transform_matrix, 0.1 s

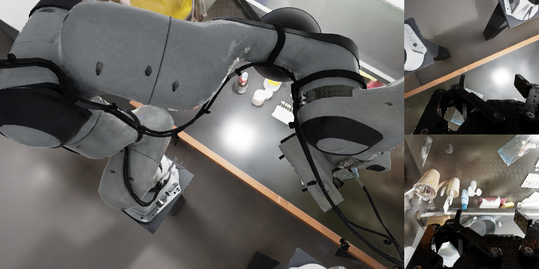R 349 -358 578, 48 -1 -88, 0 100 -1, 88. L 175 -18 522, -23 12 -97, 39 92 2, 84. Camera -41 91 1206, 24 17 -96, 57 -82 0
right matrix: -0.878 -0.003 0.479 0.349 -0.008 1.000 -0.009 -0.358 -0.479 -0.012 -0.878 0.578; gripper: 0.088
left matrix: -0.892 0.390 -0.229 0.175 0.372 0.920 0.120 -0.018 0.258 0.022 -0.966 0.522; gripper: 0.084

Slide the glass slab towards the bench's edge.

left matrix: -0.943 0.233 -0.237 0.214 0.224 0.972 0.064 -0.082 0.245 0.007 -0.970 0.477
